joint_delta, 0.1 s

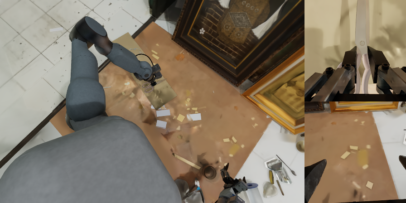R joints -94 55 39 107 28 -19 -12, 433 -332 240, 81 21 -55, 25 -97 0, 101. L joints 5 -24 82 -89 -101 19 -19, 375 388 78, 24 -3 -97, -10 -100 1, 16. Camera 108 11 1199, 15 23 -96, 84 -55 0

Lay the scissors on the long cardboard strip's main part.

L548526458573503499560484
